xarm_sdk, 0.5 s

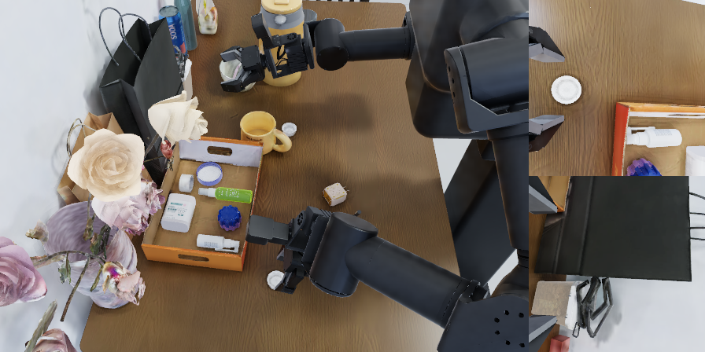R 471 -242 168, 96 12 -25, 13 -99 2, 107. L 277 259 50, 35 0 -94, -1 -100 0, 65. Camera 275 698 950, 5 -61 -79, -100 -7 -1
right.set_servo_cartesian([471.4, -242.1, 167.9, 174.5, -75.3, 13.0])
right.set_gripper_position(850)
left.set_servo_cartesian([276.6, 258.7, 50.3, -179.7, -20.6, -0.4])
left.set_gripper_position(517)

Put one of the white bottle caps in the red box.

left.set_servo_cartesian([285.3, 256.8, 28.4, -179.9, -20.6, -0.3])
left.set_gripper_position(516)
